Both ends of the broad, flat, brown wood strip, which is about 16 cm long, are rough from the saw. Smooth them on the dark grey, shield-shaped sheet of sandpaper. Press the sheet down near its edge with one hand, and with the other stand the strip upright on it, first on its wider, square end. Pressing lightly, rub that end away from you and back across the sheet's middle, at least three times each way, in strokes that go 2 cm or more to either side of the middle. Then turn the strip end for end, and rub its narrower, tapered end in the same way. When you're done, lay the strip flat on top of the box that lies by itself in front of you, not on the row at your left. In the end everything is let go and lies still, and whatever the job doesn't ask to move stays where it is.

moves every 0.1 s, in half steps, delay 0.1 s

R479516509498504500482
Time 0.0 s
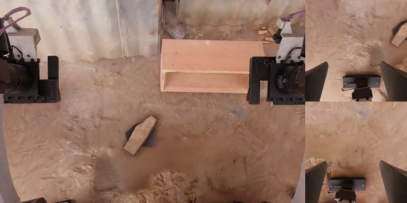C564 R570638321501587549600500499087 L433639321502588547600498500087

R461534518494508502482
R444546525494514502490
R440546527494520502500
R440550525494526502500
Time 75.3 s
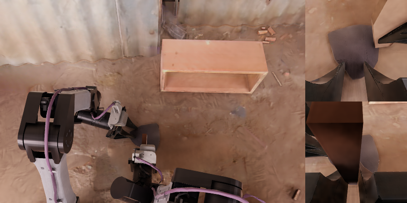C564 R495706311505515599600501495013 L489711321594530482481501402031

R501510488496494498490 L469572454488514535500
R501510490496494498490 L469572452488514535500
R499508490496494500490 L469572452488514535500
R499508490496494498490 L467572452486514535500
R502506498496494500490 L467572452486514535500
R504504506496494500490 L469572452488514535500
R506504508496494496490 L469572452488514535500
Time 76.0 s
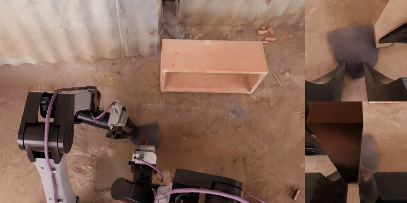C564 R495707311504516599600502496013 L489711321594530482481501402031

R505504514496494496490 L469572452486514535500
R505504522496496496490 L467572452486514535500
R504504528 L467572452486514535500
R506506532 L469572454488514535500
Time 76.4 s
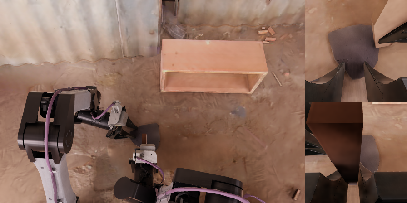C564 R495706313501517599600501499013 L489711321594530482481501402031

R508506535 L469572452488514535500
R510506535 L469572452488514535500
R510506535 L467572452486514535500
R510506535 L467572452486514535500
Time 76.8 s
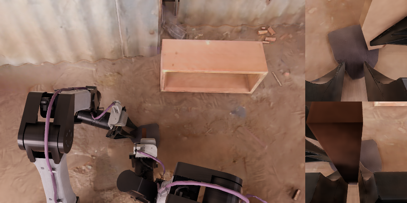C564 R495706316500517598600502500013 L489711321594530482481501402031

R510506535 L469572452488514535500
R510506539 L469572452488514535500
R510506541 L469572452486514535500
R510506533 L467572452486514535500
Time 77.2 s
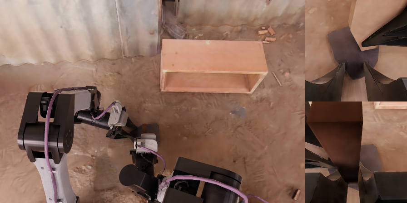C564 R495706319499518598600501501013 L489711321594530482481501402031

R510506531 L467572452486514535500
R510506535 L469572454488514535500
R510506539 L469572452488514535500
R510506541 L469572452488514535500
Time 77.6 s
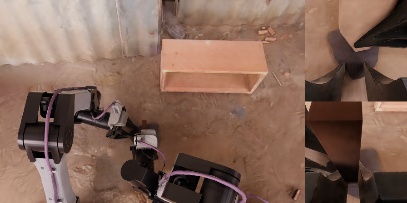C564 R495706322499518598600501501013 L489711321594530482481501402031

R510506541 L469572452486514535500
R510506541 L467572452486514535500
R508506541 L467572452486514535500
R508506541 L469572454488514535500
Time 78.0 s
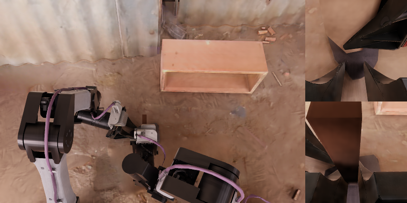C564 R495706327499518598600501501013 L489711321594530482481501402031

R510506541 L469572452488514535500
R510506541 L469572452488514535500
R510506541502504498490 L467572452486514535500
R510506533 L467572452486514535500
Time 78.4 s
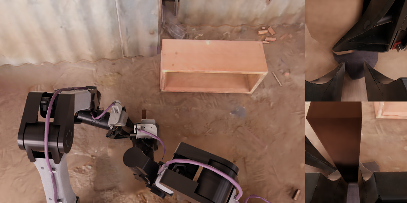C564 R495706330499518598600501501013 L489711321594530482481501402031

R509508517 L469572452488514535500
R508510504 L469572452488514535500
R506512500 L469572452486514535500
R506510492 L467572452486514535500
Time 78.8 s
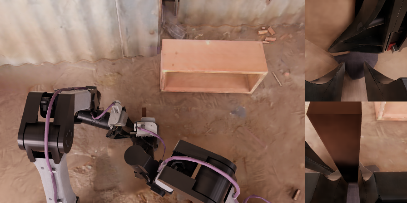C564 R495707331499517598600501501013 L489711321594530482481501402031

R507512486 L467572452486514535500
R509512481 L469572454488514535500
R508512472 L469572452488514535500
R508512468 L469572452488514535500
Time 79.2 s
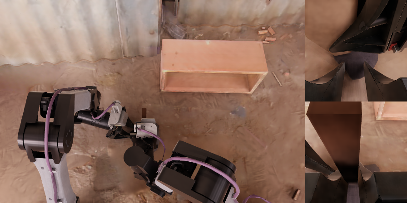C564 R495706330500517599600501500013 L489711321594530482481501402031

R508514466 L467572452486514535500
R510514465 L467572452486514535500
R508512462 L469572452488514535500
R508512462 L469572452488514535500
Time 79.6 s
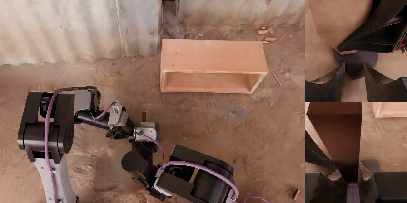C564 R495706326502516599600501498013 L489711321594530482481501402031

R508512462 L469572452486514535500
R508512464 L467572452486514535500
R508512464 L467572452486514535500
R508512464 L469572454488514535500
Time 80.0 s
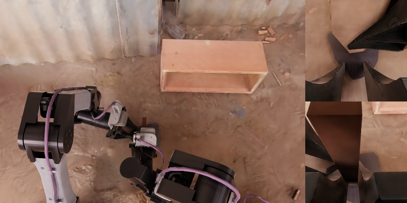C564 R495706323502515599600502497013 L489711321594530482481501402031

R506512462 L469572452488514535500
R506512462 L469572452488514535500
R506512462 L467572452486514535500
R506512462 L467572452486514535500
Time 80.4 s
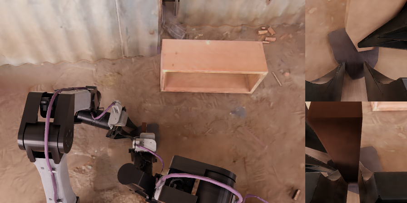C564 R495706319503515599600501497013 L489711321594530482481501402031

R506512462 L469572452488514535500
R506512462 L469572452488514535500
R506512464 L469572452486514535500
R506512464 L467572452486514535500
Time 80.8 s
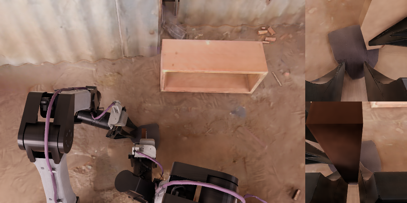C564 R495706314503515599600501497013 L489711321594530482481501402031

R506510468 L467572452486514535500
R507508484 L469572454488514535500
R508504498 L469572452488514535500
R508504504 L469572452488514535500
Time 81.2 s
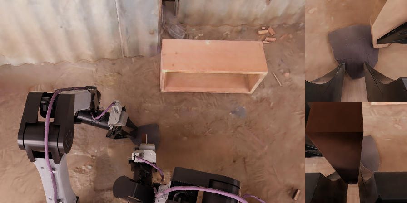C564 R495707312503515599600501497013 L489711321594530482481501402031

R509504513 L467572452486514535500
R507504518496496496490 L467572452486514535500
R507504524 L469572452488514535500
R508504533 L469572452488514535500
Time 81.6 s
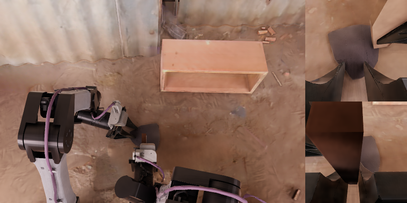C564 R495706313501516599600500499013 L489711321594530482481501402031

R510506535 L469572452486514535500
R510506533 L467572452486514535500
R510508531 L467572452488514535500
R512506535 L469572454488514535500
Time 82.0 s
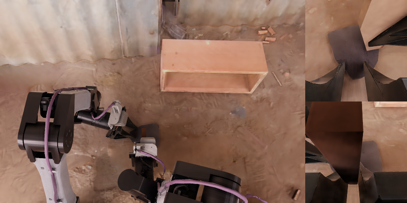C564 R494706316499517599600501501013 L489711321594530482481501402031

R512506537498504496490 L469572452488514535500
R512506539500506496490 L469572452486514535500
R512506537500506496490 L467572452486514535500
R512506537500506496490 L467572452486514535500
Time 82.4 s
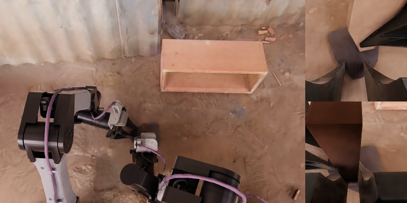C564 R495706320499517599600501501013 L489711321594530482481501402031

R510506539 L469572454488514535500
R510506541 L469572452488514535500
R510506541 L469572454488514535500
R510506541 L467572452486514535500
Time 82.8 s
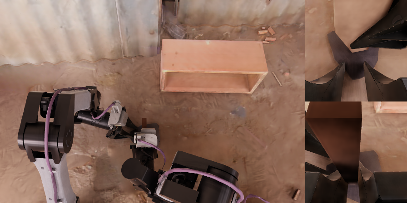C564 R495706324499517599600501501013 L489711321594530482481501402031

R510506541 L467572452486514535500
R510506539 L469572454488514535500
R510506539 L469572452488514535500
R510506541 L469572452488514535500
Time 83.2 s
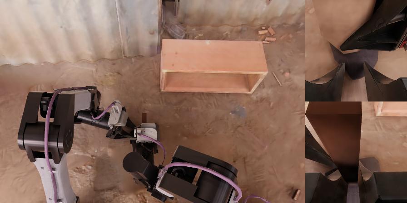C564 R495706327499517598600501501013 L489711321594530482481501402031

R510506541 L467572452486514535500
R510506539 L469572450486514535500
R509508523 L469572452488514535500
R508510508 L469572452488514535500
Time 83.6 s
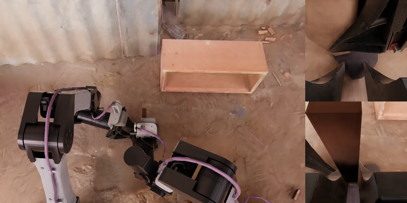C564 R495706331499517598600501501013 L489711321594530482481501402031

R508510502 L467572452486514535500
R506510494 L467572452486512535500
R507510486 L469572452488514535500
R509510481 L469572450486514535500
R508510474 L469572450486514535500
R508512468 L467572452486514535500
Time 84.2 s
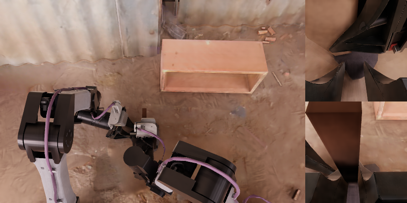C564 R495706329501517599600501499013 L489711321594530482481501402031

R508512466 L467572452486514535500
R510512465 L469572454488514535500
R508510464 L469572452488514535500
R508510462 L469572452488514535500
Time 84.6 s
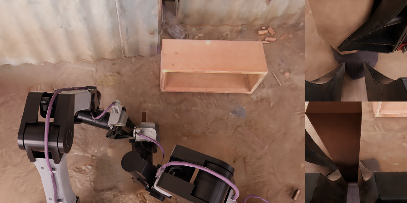C564 R495706326502516599600501498013 L489711321594530482481501402031

R508510462 L467572452486514535500
R508510464 L467572452486514535500
R508510466 L469572452488514535500
R506510466 L469572452488514535500
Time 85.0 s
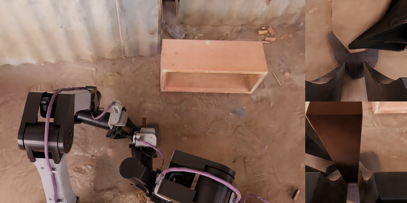C564 R495706323502516599600501497013 L489711321594530482481501402031

R506510464 L469572452488514535500
R506510462 L467572452486514535500
R506510462 L467572452486514535500
R506510464 L469572452488514535500
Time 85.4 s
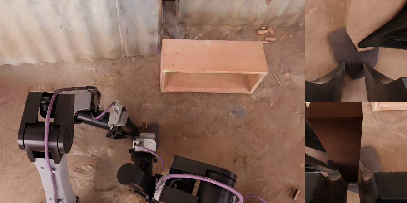C564 R495706318503516599600501497013 L489711321594530482481501402031

R506510464 L469572452488514535500
R506510464 L469572452486514535500
R506510464 L467572452486514535500
R506510466 L467572452488514535500
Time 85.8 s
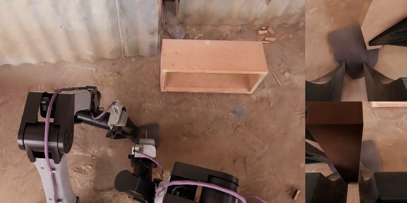C564 R495706314503516599600500497013 L489711321594530482481501402031

R506510468 L469572454488514535500
R507508484 L469572452488514535500
R508504498 L469572452488514535500
R508504504 L467572452486514535500
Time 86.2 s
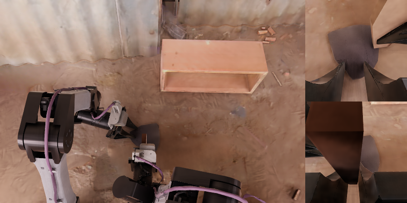C564 R495707312503516599600501497013 L489711321594530482481501402031

R509504513 L467572452486514535500
R507504518496496496490 L469572452488514535500
R507504524 L469572452488514535500
R508504533 L469572452486514535500
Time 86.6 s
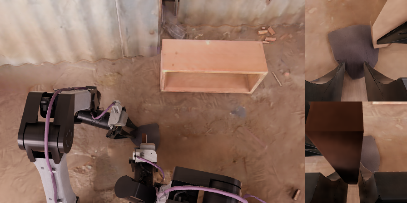C564 R495707313501516599600500499013 L489711321594530482481501402031

R508504535 L467572452486514535500
R510506533 L467572452488514535500
R510506533 L469572454488514535500
R512506535 L469572452488514535500
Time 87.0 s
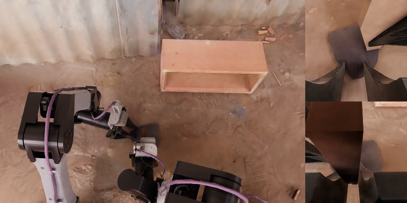C564 R495706317499517598600501501013 L489711321594530482481501402031

R512506537 L469572452486514535500
R512506537500504496490 L467572452486514535500
R510506537500506496490 L467572452488514535500
R510506537500506496490 L469572454488514535500
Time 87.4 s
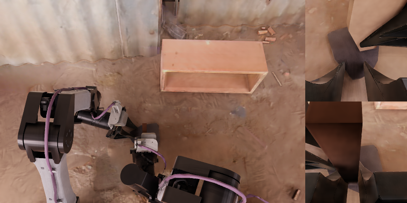C564 R495706320499517598600501501013 L489711321594530482481501402031

R510506539500506496490 L469572452488514535500
R510506541 L469572452488514535500
R510506541 L467572452486514535500
R510506541 L467572452486514535500
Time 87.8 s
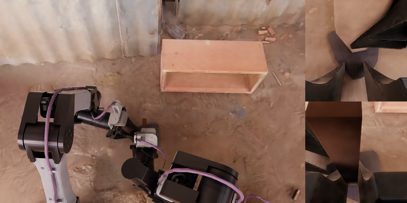C564 R495706324499517599600501501013 L489711321594530482481501402031

R510506539 L469572452488514535500
R510504541 L469572452488514535500
R510504541 L469572452488514535500
R510504541 L467572452486514535500
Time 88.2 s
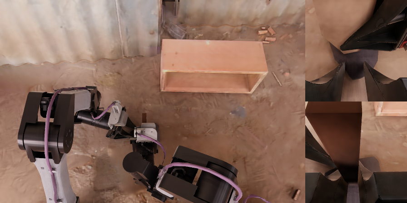C564 R495706328499518598600501501013 L489711321594530482481501402031

R510504541 L467572452486514535500
R510504539 L469572452488514535500
R509506523 L469572452488514535500
R506510506 L467572452488514535500
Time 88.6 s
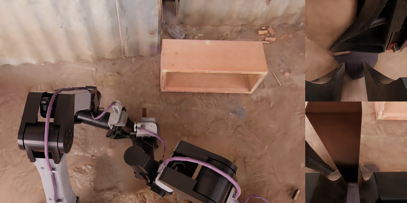C564 R495707331499518598600500501013 L489711321594530482481501402031

R506510500 L467572452486514535500
R506510494 L469572452486514535500
R509510488 L469572452488514535500
R507510480 L469572454488514535500
R508510474 L467572452486514535500
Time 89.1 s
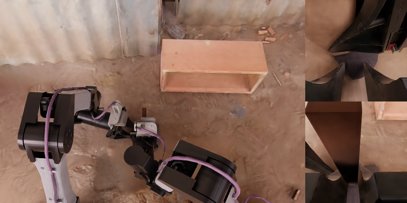C564 R495706330500517598600501500013 L489711321594530482481501402031

R508512468 L467572452486514535500
R510512467 L469572454488514535500
R510512465 L469572452488514535500
R510510465 L469572452488514535500
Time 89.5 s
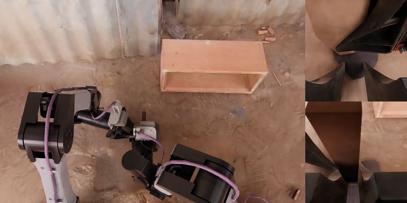C564 R495706327501516599600501498013 L489711321594530482481501402031

R508510464 L469572452486514535500
R508510464 L467572452486514535500
R508510464 L467572452488514535500
R508510464 L469572454488514535500
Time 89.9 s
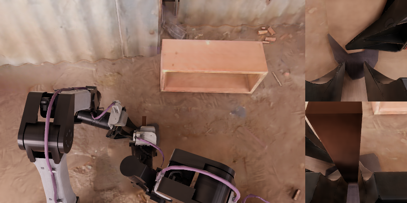C564 R495706323502516599600501498013 L489711321594530482481501402031

R506510464 L469572452488514535500
R506510464 L469572452486514535500
R506510464 L467572452486514535500
R506510464 L467572452488514535500
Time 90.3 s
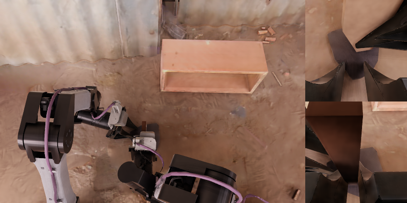C564 R495706320503516599600501497013 L489711321594530482481501402031

R506510464 L469572454488514535500
R506510464 L469572452488514535500
R506510466 L469572452488514535500
R506510468 L467572452486514535500
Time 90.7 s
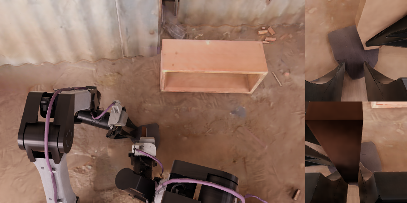C564 R495706316503516599600500497013 L489711321594530482481501402031

R506510470 L467572452486514535500
R506510470 L469572452488514535500
R506508470 L469572452488514535500
R505508478 L469572452488514535500
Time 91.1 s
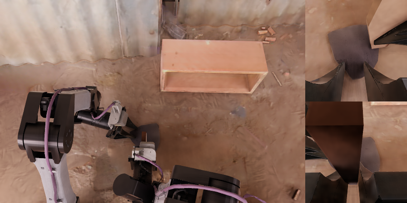C564 R495707312503516599600500496013 L489711321594530482481501402031

R505508484 L467572452486514535500
R503508488 L467572452486514535500
R503508490 L469572452488514535500
R503508490 L469572452488514535500
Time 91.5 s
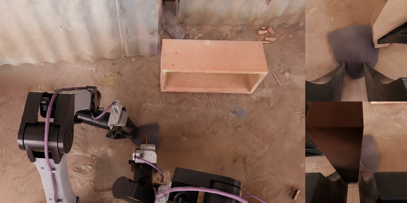C564 R495707312504516599600501496013 L489711321594530482481501402031

R503508490 L469572452488514535500
R503508490 L467572452486514535500
R503508490 L467572452486514535500
R503508490 L469572452488514535500
R500502496 L478552467491510523500
R500498500 L487532479493506514500
R500482500 L495514490498504508500
R500466498 L500496498500500502500
R500448500 L498470498
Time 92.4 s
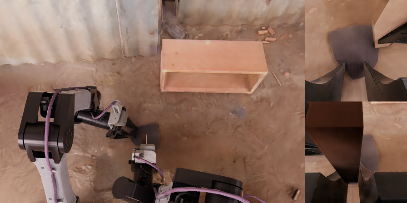C564 R495707311502518598600497499013 L489711321594530482481500402031

R500432502 L498446496
R496436536499510518490 L492450504502498502500
R492448566496518528490 L487460519508494498500
R483456589494522538490 L483476521506492496500
